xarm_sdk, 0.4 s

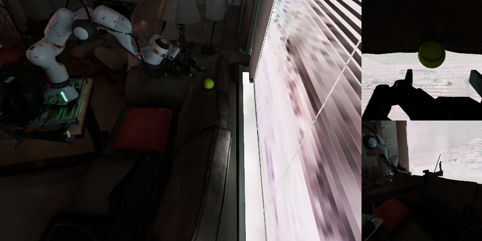R 860 -161 503, 73 -43 -53, 51 86 -1, 89. Camera 549 -1315 1218, 13 72 -68, 98 -17 0
arm.set_servo_cartesian([860.3, -161.5, 503.1, -179.1, 58.0, 150.2])
arm.set_gripper_position(850)

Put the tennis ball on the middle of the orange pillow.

arm.set_servo_cartesian([859.7, -152.4, 498.2, -178.9, 57.6, 151.1])
arm.set_gripper_position(849)
